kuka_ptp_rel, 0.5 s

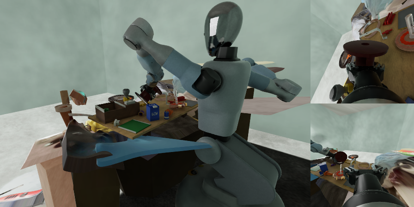R joints -122 54 122 120 67 -34 -53, 301 -464 876, 90 34 -26, 35 -94 0, 104. L joints 108 64 -75 -112 -89 26 -16, 567 -10 720, 65 -35 -68, -76 -25 -60, 90. Camera -327 901 1052, 63 -72 -29, -75 -66 -1

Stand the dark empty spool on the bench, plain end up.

L: PTP_REL {A1 7.18, A2 -0.16, A3 -4.00, A4 -4.61, A5 -15.01, A6 -10.93, A7 -20.75}
L: GRIP(48.2)
